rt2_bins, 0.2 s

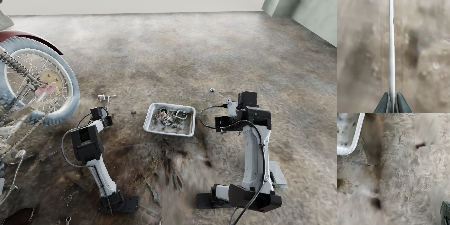R 276 -294 310, 46 0 -89, 3 -100 1, 98. L 520 426 40, 66 16 -73, 23 -97 -1, 7. Camera -101 -7 892, 62 -2 -78, -3 -100 -1

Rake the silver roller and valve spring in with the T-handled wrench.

0 128 128 128 128 128 128 0 99 121 132 127 133 128 255
